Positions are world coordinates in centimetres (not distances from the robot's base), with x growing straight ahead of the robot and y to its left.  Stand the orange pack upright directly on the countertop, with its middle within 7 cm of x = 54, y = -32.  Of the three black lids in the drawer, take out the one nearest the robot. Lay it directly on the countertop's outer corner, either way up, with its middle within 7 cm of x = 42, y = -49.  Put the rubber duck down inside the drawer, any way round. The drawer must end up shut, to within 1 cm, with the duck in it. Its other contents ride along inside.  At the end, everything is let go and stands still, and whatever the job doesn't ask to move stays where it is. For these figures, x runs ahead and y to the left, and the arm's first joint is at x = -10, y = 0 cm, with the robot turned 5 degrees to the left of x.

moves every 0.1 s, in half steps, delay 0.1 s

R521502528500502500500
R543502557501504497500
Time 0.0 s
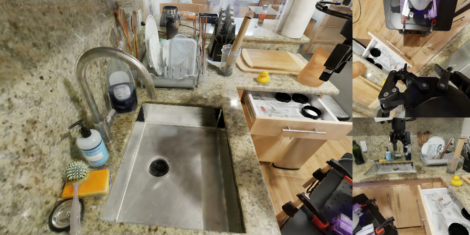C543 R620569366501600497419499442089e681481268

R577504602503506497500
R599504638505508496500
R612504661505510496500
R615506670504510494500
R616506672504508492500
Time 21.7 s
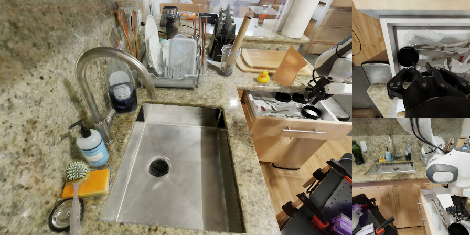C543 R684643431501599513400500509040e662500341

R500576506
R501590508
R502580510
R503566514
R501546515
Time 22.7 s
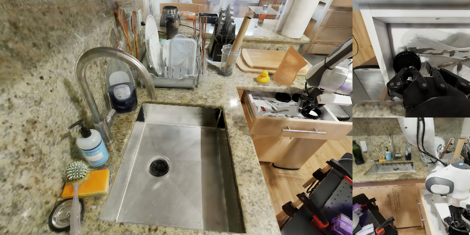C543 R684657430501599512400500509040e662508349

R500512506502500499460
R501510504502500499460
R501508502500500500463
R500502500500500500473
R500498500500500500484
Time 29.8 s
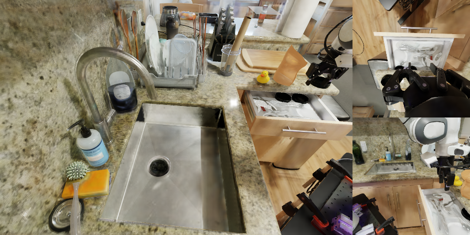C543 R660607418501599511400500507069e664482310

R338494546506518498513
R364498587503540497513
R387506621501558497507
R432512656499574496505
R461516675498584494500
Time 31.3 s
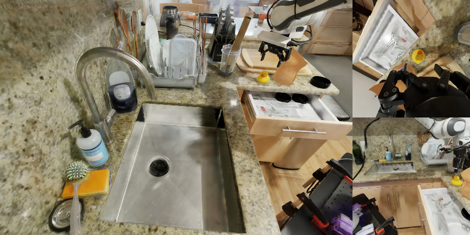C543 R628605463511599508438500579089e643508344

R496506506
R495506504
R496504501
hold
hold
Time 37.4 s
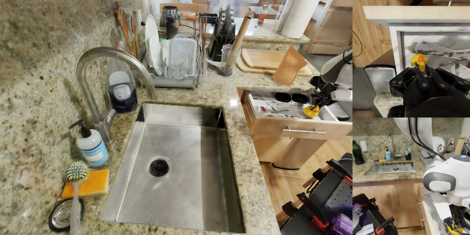C543 R691648425501599512400500509023e668500342

R523512528
R524506525
R524502525
R524500523
R524500523
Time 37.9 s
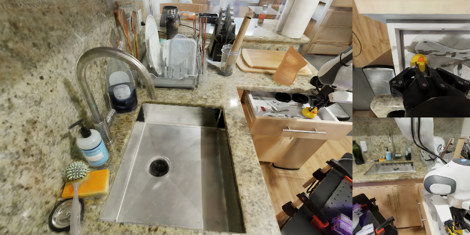C543 R691651426501599513400500509023e669502344

R524500523
R524500523
R520502518500500500537
R515504511499500498537
R508504504497500499537
R502502499497500499528
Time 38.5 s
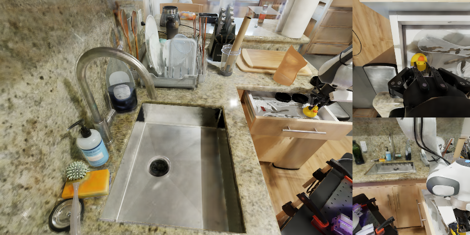C543 R694651430502599514400500510038e669503345

R499500496496500501518
R496498495498500501508
R496496495
R496496495
R496498495
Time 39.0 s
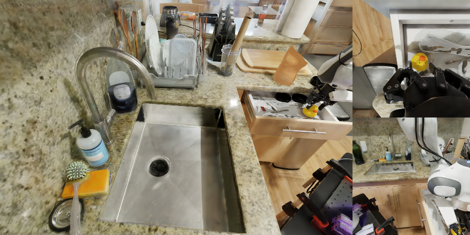C543 R694651430501599513400500510061e669504346

R498498494
R500498496
R500498496
R500498496
R500498496
R499498496
R499496496
R499496498
R499496498
R499496498
R499462496
R498428494
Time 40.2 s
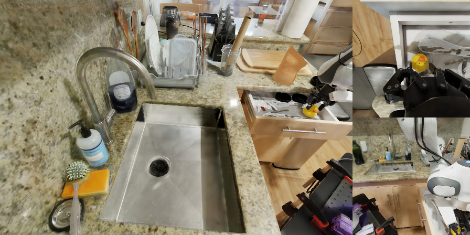C543 R694651429501599513400500510061e668503344

R487388477
R478360459
R453378415
R435408377
R417450341496500500487
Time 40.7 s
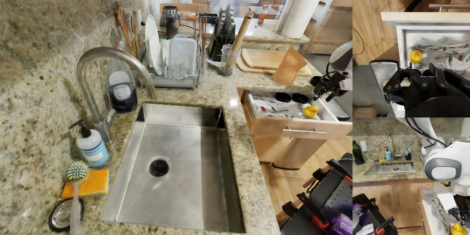C543 R691633425501599514400500509061e667492332

R406478324493500498487
R404488325495500498471
R404490331499500498482
R405494339500500500465
R407498345503502501476
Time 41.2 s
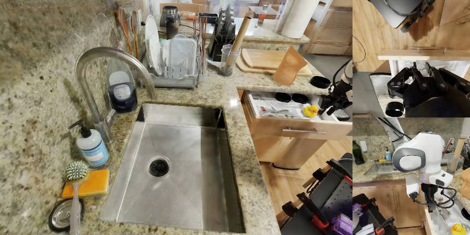C543 R673630393501600506400501509032e667482311

R417530382503502501475
R426562417504502500485
R447608473504500500489
R466644517504502499495
R485650544e433588713
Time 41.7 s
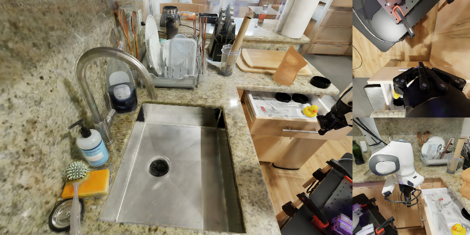C543 R659638371499600506401498510001e666480304

R497650555500498494500
R501614549
R499574543
R497540537
R493518533
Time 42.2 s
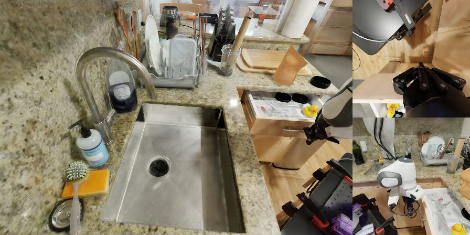C543 R659657374502600504400501510001e658491329

R492508529
R492506524
R494508519
R498510511
R500508506
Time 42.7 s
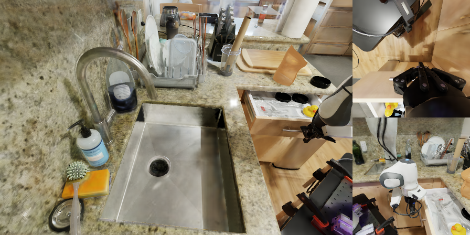C543 R658657377501600506400500509001e659492331

R501506502
hold
hold
R499496498
R499496498
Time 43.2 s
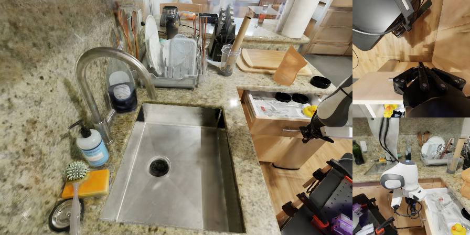C543 R658659378501600506400500509001e659493333

R499496498
R499496498
R499496498
R499496498
R499496498
R501496521504500500500
R504496544508500499500
R506496566513500500500
R509500580515500499500
R515506601520500497500
R517510626526500496500
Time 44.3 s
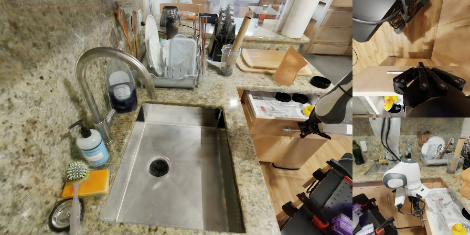C543 R657657385501599512400500509001e659494334

R521510652533500496500
R522508667535500496500
R522508673535500496500
R522508673537500495500
R522506673537498495500
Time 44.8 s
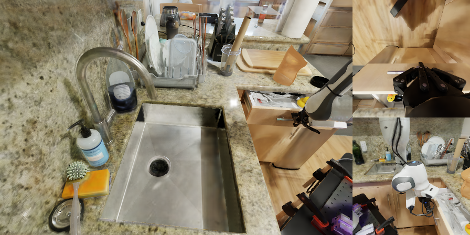C543 R659657407502596529401499510001e659501342

R522506671537498495500
R523506669537498495500
R523506669537496495500
R520506650535496496500
R520504633530496495500
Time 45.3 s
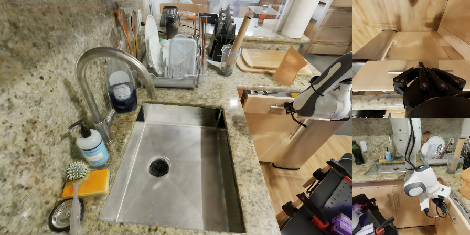C543 R661657432504588547401499511001e659511351

R519504606524496495500
R515504584518496496500
R513504563514496497500
R511504551511496496500
R510504539507496497500
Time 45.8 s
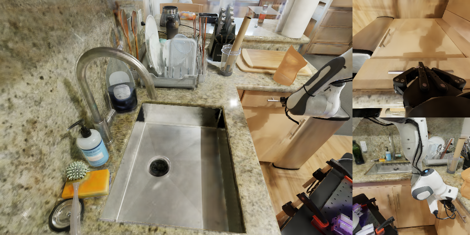C543 R663657446505582557401499511001e660519356

R509504531506496498500
R507504525505496496500
R508504522505496496500e495516508
R508504521505496496500
R508504521505496496500
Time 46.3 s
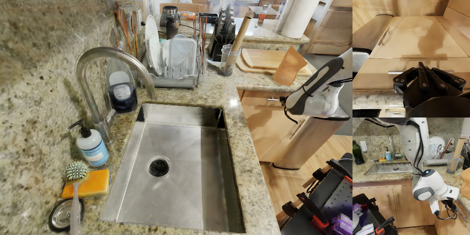C543 R663658448505582558401499511001e660520357

R505502519
R501502515
R498498511
R495496508
R496494506
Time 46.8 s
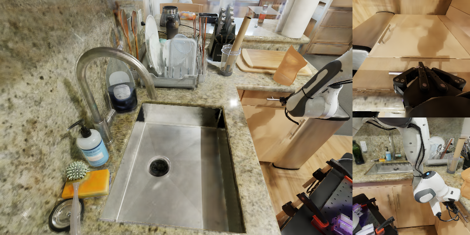C543 R664659449506581559400501509001e659522358

R496492506
R496492506
R496492506
R496492506
R496492506
R496492506
R496492506
R494482479
R491472452
R488446411488500502540
R484426373476500505540
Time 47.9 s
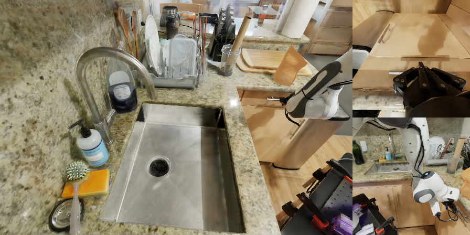C543 R664658449506580560400501510002e659521357

R487420362467500504540
R489426357461500504540
R493452379467500504540
R497476401474500504540
R501496418479502501540
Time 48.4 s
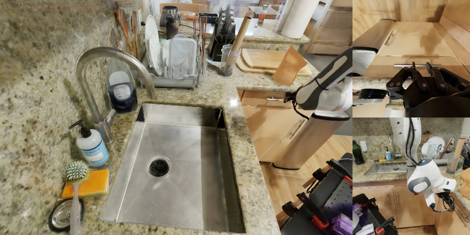C543 R662645438505585553400500509048e658506347

R502510431483502500537
R503514439483502500527
R500514442485500501517
R499506453487500500508
R499500468492498501500
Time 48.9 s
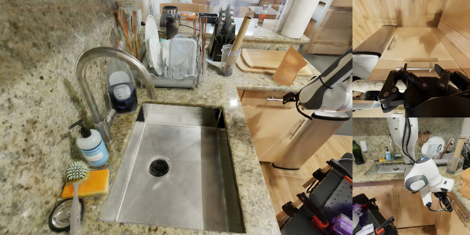C543 R662646432505587548401500510089e658503344

R496496482
R495496493
hold
R501502504
R504504505
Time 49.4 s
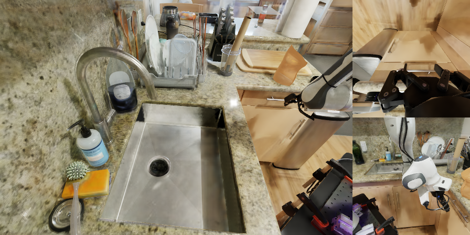C543 R662645428504589546400500509089e659501342

R504504505
R502504506
R500504506
R498504505
R498502505
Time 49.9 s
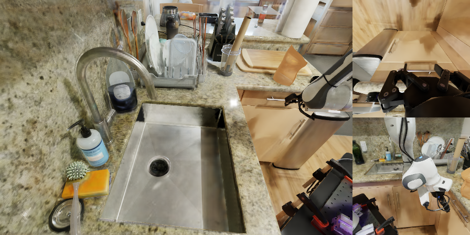C543 R662645428504589546400500509089e659501342

R498502507
R500502506
R500504504
R500504504
R501504502
R501504502
R501504502
hold
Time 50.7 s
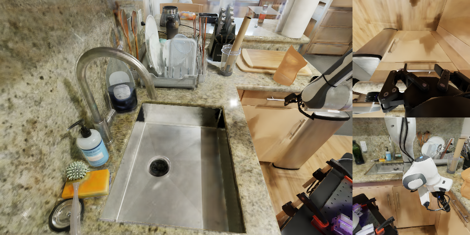C543 R662645429504589546400500509089e659501342

hold
hold
hold
hold
hold
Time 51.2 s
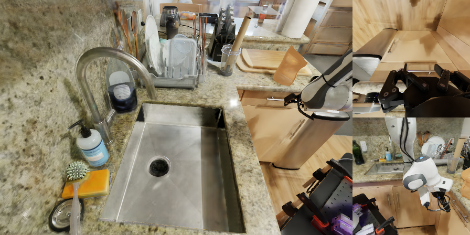C543 R662646429504589546400500509089e659501342

hold
hold
hold
hold
hold
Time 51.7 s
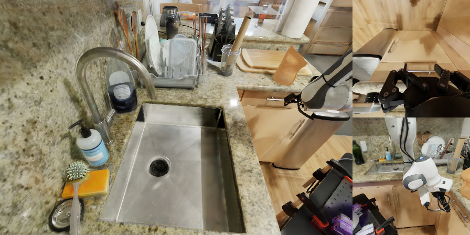C543 R662646429504589546400500509089e659501342

hold
hold
hold
hold
hold
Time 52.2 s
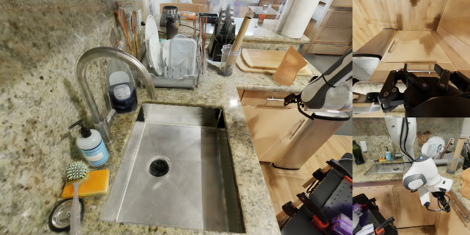C543 R662646429504589546400500509089e659501342

done
